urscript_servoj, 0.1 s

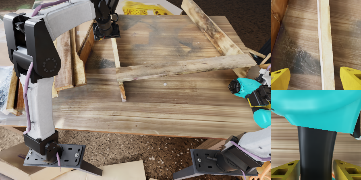R joints -43 87 61 -64 -6 -41, 192 -468 95, 6 9 -99, -5 -99 -10, 41. L joints -22 123 116 -52 -20 -29, 515 162 180, 58 14 -80, 22 -97 -1, 64. Camera -91 -9 565, 59 4 -81, 4 -100 -2
servoj([-0.7592, 1.5221, 1.0572, -1.1248, -0.1071, -0.7095]) # right
rq_move(143) # right
servoj([-0.3860, 2.1485, 2.0295, -0.9071, -0.3575, -0.5078]) # left
rq_move(82) # left

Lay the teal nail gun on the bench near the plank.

servoj([-0.6886, 1.4002, 1.2642, -1.3300, -0.1233, -0.7813]) # right
rq_move(255) # right
rq_move(80) # left
